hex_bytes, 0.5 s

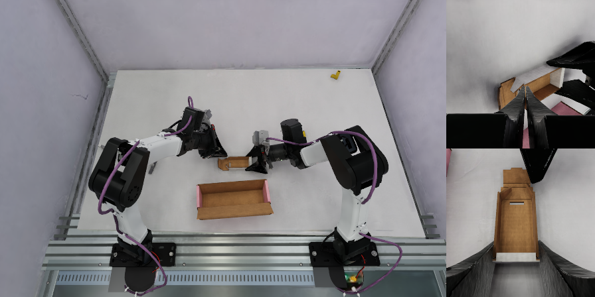R 52 928 475, -95 31 0, 0 0 100, 45. L -32 904 503, 60 72 34, 77 -63 -1, 0. Camera 946, -3 87 50, 100 4 0

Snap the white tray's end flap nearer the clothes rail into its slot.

8008008008008008008D97AB7908958047FF80FFFF
